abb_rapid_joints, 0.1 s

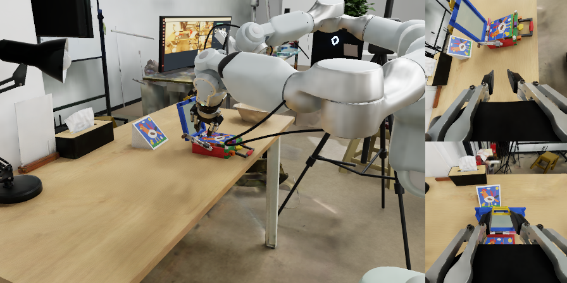R joints 44 70 -79 79 142 -13 57, 738 -42 208, 74 -2 -68, -2 -100 0, 41. L joints -16 -27 47 -92 -30 19 52, 583 189 141, 39 -55 -74, -92 -15 -37, 29. Camera 121 1120 484, 40 -86 -33, -91 -42 0
T_ROB_R: MoveAbsJ [43.8,69.6,-78.7,79.0,142.1,-12.9,57.3], vmax, fine, tool0;
T_ROB_R: g_MoveTo 40.9;
T_ROB_L: MoveAbsJ [-16.4,-26.9,47.4,-92.1,-29.8,18.6,52.4], vmax, fine, tool0;
T_ROB_L: g_MoveTo 28.7;

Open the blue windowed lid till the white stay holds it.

T_ROB_R: g_MoveTo 35.2;
T_ROB_L: g_MoveTo 29.9;
